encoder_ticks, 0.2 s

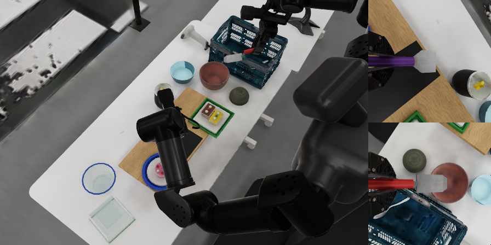R joints -45 -80 43 -110 -56 77 26, 398 -446 239, 18 9 -98, 52 -85 1, 17. L joints -46 19 -40 -89 73 88 37, 503 62 164, 34 -17 -92, -60 -79 -8, 18. Camera 91 552 1332, 28 -42 -86, -83 -55 0
1532,1141,2539,801,1410,2925,2343,17,1521,2268,1593,1033,2881,3044,2472,18

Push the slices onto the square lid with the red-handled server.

1584,1114,2472,871,1225,2932,2174,0,1695,2203,1703,969,3041,2914,2844,0
